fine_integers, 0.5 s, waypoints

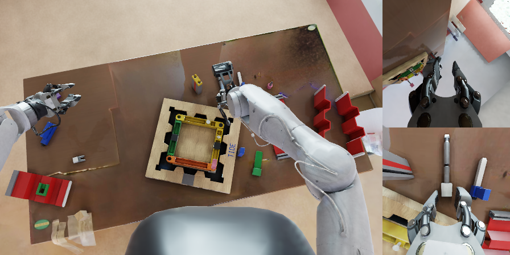R 614 -97 20, 47 16 -87, 31 -95 0, 41. L 543 411 172, 69 -53 -50, 70 29 65, 26. Camera 190 16 1005, 28 1 -96, 4 -100 0
61431,-9733,1991,-29194,-4666,-7773,4069,54305,41090,17206,14419,15266,1227,2570

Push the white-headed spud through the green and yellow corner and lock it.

61586,-9629,1351,-29235,-4661,-7717,4196,54312,41073,17227,14433,15263,1229,2602
